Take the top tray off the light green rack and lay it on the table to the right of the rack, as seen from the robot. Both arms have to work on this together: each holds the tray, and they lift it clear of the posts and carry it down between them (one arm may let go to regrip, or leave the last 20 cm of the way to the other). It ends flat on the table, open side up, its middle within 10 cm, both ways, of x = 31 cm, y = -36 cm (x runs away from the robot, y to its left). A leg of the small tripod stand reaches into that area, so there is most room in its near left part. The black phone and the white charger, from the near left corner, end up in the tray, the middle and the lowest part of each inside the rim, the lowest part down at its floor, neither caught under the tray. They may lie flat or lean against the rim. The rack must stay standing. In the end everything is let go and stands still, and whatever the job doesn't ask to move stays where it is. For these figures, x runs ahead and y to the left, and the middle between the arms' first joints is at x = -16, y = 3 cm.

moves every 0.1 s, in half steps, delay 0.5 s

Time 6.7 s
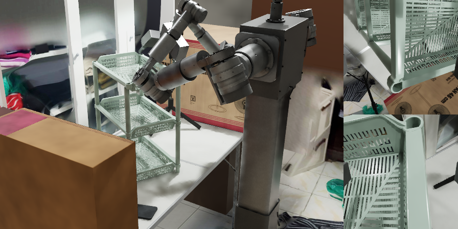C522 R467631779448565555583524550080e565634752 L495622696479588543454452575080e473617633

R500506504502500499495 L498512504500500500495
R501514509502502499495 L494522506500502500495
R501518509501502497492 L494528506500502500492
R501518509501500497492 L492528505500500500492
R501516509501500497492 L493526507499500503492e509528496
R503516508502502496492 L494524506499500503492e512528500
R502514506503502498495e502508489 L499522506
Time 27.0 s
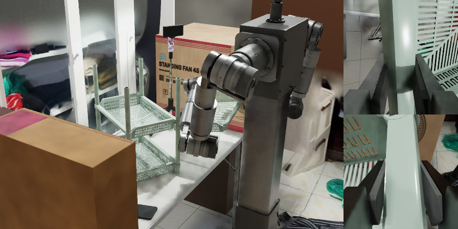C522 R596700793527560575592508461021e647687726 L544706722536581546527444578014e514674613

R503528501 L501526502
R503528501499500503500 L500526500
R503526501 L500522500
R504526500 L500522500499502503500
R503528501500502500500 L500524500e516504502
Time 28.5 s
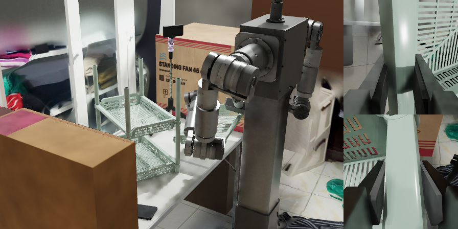C522 R596721793526563573590511459021e654686724 L543724723534583544531446579014e519677611

R503526501 L499522503e515502505
R504528502499502503500 L502522503499504503500
R503528501 L499524503
R503528501 L497524502
R503530501499502503500 L498524501499502503500
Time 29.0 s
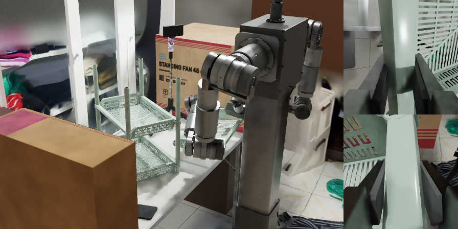C522 R597728793526564573590512457021e655686724 L543730723532584543533447579014e520677611

R503526501 L498522501
R504526502 L498520504499504503500
R503528501499502503500 L498522504
R503528501499504503500 L496524505500502504500
R504528502 L496524505500502504500
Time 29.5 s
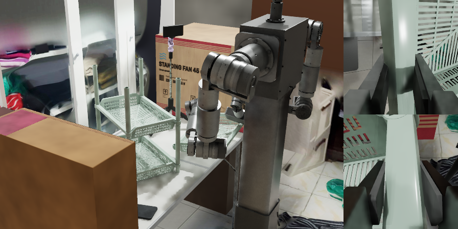C522 R598735793526565572589513456022e656686724 L543735724532585542534448578014e522677612

R503528501499502503500 L498522504499504503500
R503528501 L498522504
R503520501501502502500 L497516502499502503500e513500506
R503518501 L498514501e513500506
R501520502499502503500 L502516503499502503500
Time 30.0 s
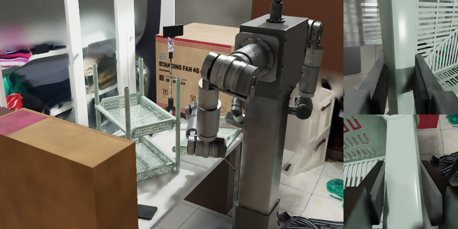C522 R598743793526565571588515454022e656686724 L542742725530586541537449578014e522676613

R503520501 L498516504
R503518501 L497514502499502503500
R500516500501502502500 L497514502
R500514500 L499512503
R501512502 L499510503501502502500
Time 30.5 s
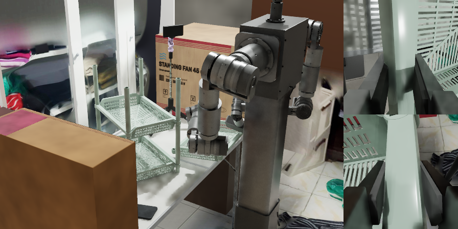C522 R599749793526566571587517453021e656686724 L542746726529587540540451577014e523676615

R501512502499502503500 L498510501
R500512500 L498510501
R500510500 L498508501499502503500
R503506501 L498506501
R502506499 L500506500
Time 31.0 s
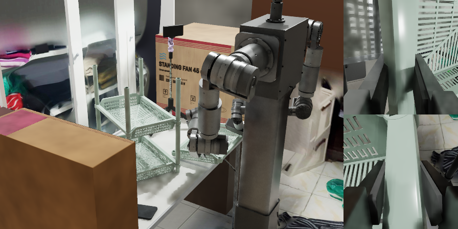C522 R599753793525566571586518452021e656686724 L541749727529587540541451577014e524675616

R500508500 L500508500
R500508500 L500508500
R500506500 L499506498
R500506500 L499506498
R500506500 L500506500
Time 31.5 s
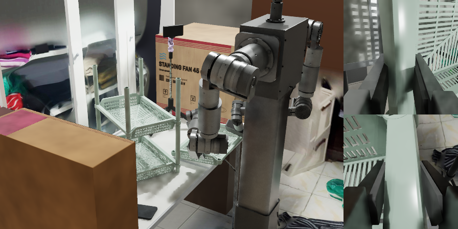C522 R599755794525566570585519451022e656686725 L541751727528587540542452577014e524675617

R501506497 L502506499
R502506499 L502504499
R500504500 L500504500
R500504500 L500504500
R499504498 L499506498
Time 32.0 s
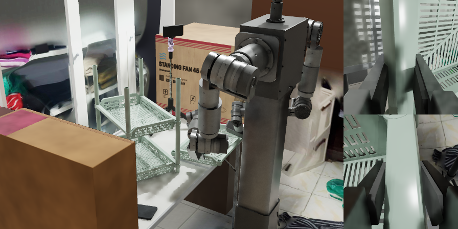C522 R599757794525566571585519451022e655686725 L541753727528587540543452576014e524675617

R501506497 L499506498
R500506500 L500506500
R500506500 L500506500
R500506500 L499506498
hold
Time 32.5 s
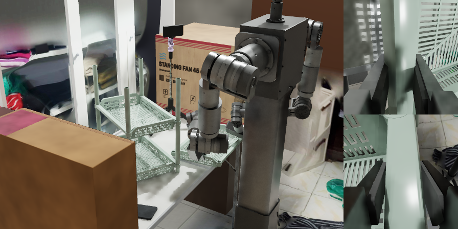C522 R599758794525566571585520451022e655686725 L541753727527587540543452576014e524675617

R502502499500500500523 L500502500500500500532
R502500499500500500523 L500500500500500500532
R500500500500500500509 L502500499499500498516
hold
hold
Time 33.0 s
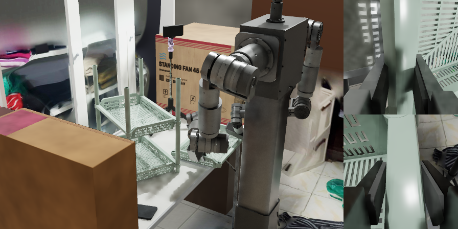C522 R599759794525566571585520451023e655686725 L541755728527588540543452576014e524675618

hold
hold
R491476475 L490470488
R482454450 L480440473
R486442471 L479436449501498502523
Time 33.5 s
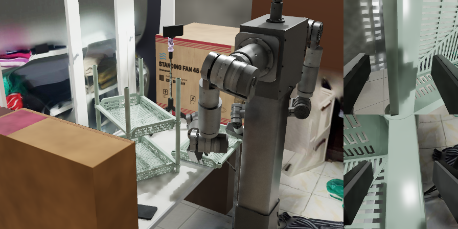C522 R599759794525566571585519452045e655686725 L541755727528588539544452576045e523675616

R500438504 L483448430501498502523
R508436523 L488456419500500500507
R509436525 L487454420
R506434525 L484452420e507522434
R509434525 L487452420e517520437
R509434525 L491452423
R507434526 L490452421
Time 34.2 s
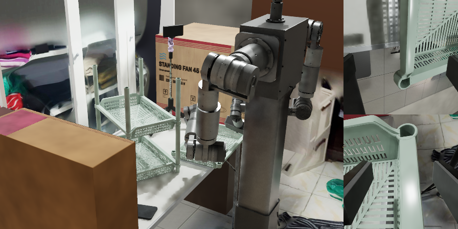C522 R597745791525566571586519452045e656686722 L537739714528587540543452576068e521680604

R504460517 L493474452
R502488506 L497496485e513504491
Le516504502
L504498502
hold
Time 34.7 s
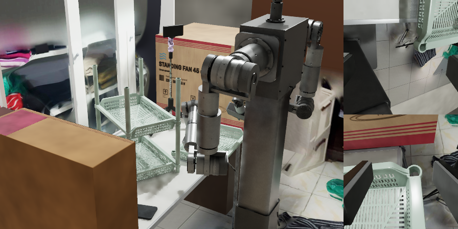C522 R600728797526566570586518452045e658686724 L534726694528588540544452576068e521684590

hold
hold
hold
L452530488492486505500e495500492
L327598445475454521500e474496471
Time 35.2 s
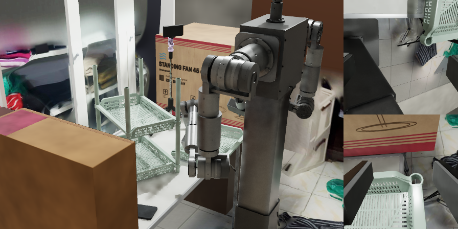C522 R600726798525566571585519452045e658686725 L534726692528588539543452576068e520684585

L187656369457422537500e452492448
L280604394470448527500e465494463
L253588338467442533500e461490458
L323558381477456524500e474492471
L280554311468446532500e463486457
L250542264465434542500e459484455
L342522333476460525500e472488468
L425504410489482512500e485494484
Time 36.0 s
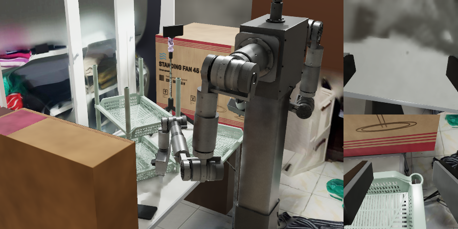C522 R600726798525566571585519452045e658686725 L478751668489597520506481598068e514683577

L463502457494490506500e493496493
L486500483
hold
hold
hold
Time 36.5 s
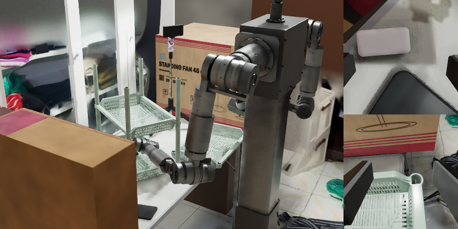C522 R600726798525566571585519452045e658686725 L435760628464593490470499596068e507680570

L500502500500500500495
L500504500500500500495
L501504502
L501504502
L502506499500498500500
L502506499
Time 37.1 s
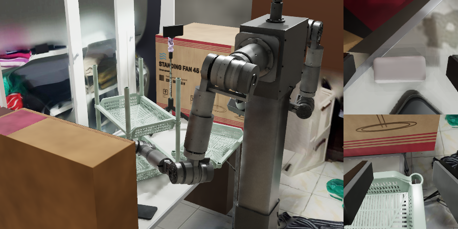C522 R600726798525566571585519452045e658686725 L432760623463592487468501595065e506680569

L501504502
L501504502
L500506500501498502500
L502506499
L503506501
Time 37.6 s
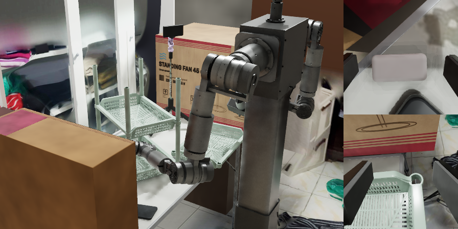C522 R600726798525566571585519452045e658686725 L432761624464592487467501594064e507680569

L503504501501498497500
L503504501
L500504500
L500506500
L502504499501498502500
